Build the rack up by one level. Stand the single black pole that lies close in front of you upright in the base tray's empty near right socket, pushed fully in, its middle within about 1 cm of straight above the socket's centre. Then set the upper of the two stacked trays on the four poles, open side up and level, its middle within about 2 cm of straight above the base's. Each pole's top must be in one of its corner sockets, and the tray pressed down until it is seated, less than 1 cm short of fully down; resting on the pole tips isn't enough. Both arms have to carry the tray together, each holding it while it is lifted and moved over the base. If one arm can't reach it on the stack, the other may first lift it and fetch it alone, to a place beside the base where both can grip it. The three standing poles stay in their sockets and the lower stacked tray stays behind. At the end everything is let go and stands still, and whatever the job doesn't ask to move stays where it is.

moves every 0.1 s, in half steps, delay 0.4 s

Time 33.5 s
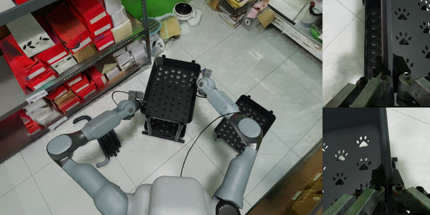C567 R570792431499580561596518478003e608706307 L480794388527581552596482478003e396713288

R500516498 L502514500
R500512498 L502510500
R500514500 L500512502e505490506
R500518500 L500516500e505490508
R498518498 L500514500
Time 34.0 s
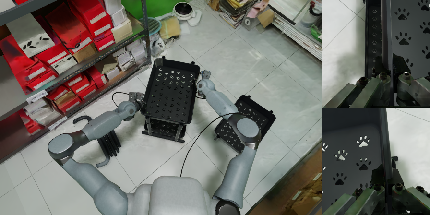C567 R570796431499580560596518478003e607708307 L480798388527581552596482478003e396712289

R498516500 L500514502
R500512500 L500510502
R500506498 L500504500
R500506498
R500506498
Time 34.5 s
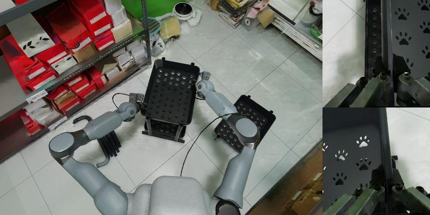C567 R570799431499580561596518478003e607709307 L480801388527581552596482478003e397712289

R500506496
R500506496
R500504498
R500504498
R500504498
R500504496
R500504496
R500504498
R500504498
R500504498
R500504498500498498540 L500502498500500500540
R500504496500498498540 L500502498500500500540
R500502498500500498536 L494502501500500502536
R504498500500500500517 L488500505500498504517
R504498502500500500506 L490500505500498502505
R506498501 L496500502
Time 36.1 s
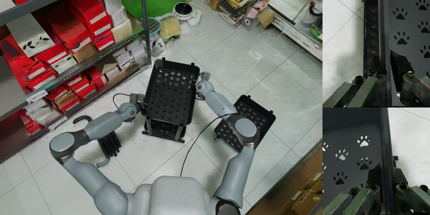C567 R569800431498579561596518479029e606710307 L481801387529581552595481477028e397712290

R504498502
L496500500
hold
R502466478 L488466483
R502434456 L480434464
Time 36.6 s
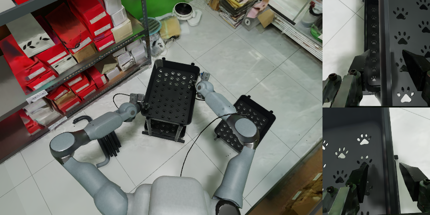C567 R569800431499580561596518479045e607709307 L480801388528581552596482477044e397712289

R499410450 L476410460
R495410448 L476408460
R513408452 L463402472
R528404457 L452398483
R515440474 L469436495
